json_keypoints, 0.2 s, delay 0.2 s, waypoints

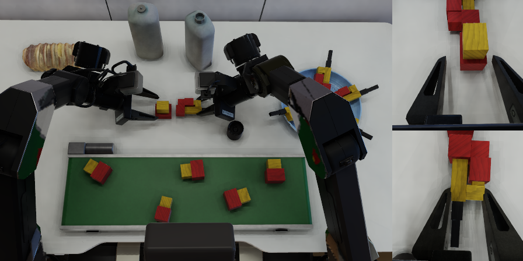R 381 -26 21, -3 69 -72, 100 5 1, 32. L 373 90 32, 1 -84 -54, -100 -2 0, 52. Camera 1 2 865, 35 -2 -94, 0 -100 2
{"right": {"points": [384.1, -108.5, 107.8, 355.0, -26.9, 20.8, 406.5, -24.5, 21.1]}, "left": {"points": [371.7, 191.2, 95.8, 337.6, 89.3, 31.5, 409.2, 90.4, 31.5]}}

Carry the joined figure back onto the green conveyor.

{"right": {"points": [383.0, -105.6, 106.3, 368.5, -23.9, 19.0, 388.5, -22.8, 19.0]}, "left": {"points": [370.7, 175.0, 84.5, 335.4, 73.9, 19.3, 407.8, 74.6, 19.3]}}
